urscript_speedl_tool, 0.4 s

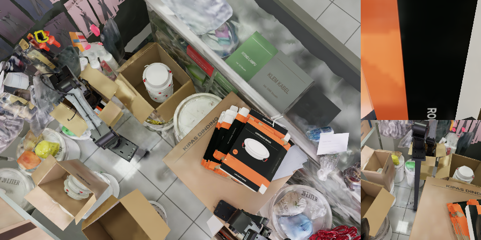R 175 904 -181, -75 46 48, 50 -7 86, 98. L -496 1597 376, 1 100 -2, 60 1 80, 43. Camera 1219, 0 98 17, 100 0 0

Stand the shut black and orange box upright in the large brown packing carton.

speedl(in_tool([0.000, 0.000, 0.000, 0.00, 0.00, 0.00]), a=5) # right
rq_move(0) # right
speedl(in_tool([0.005, 0.000, 0.052, 0.00, 0.00, 0.00]), a=5) # left
rq_move(255) # left
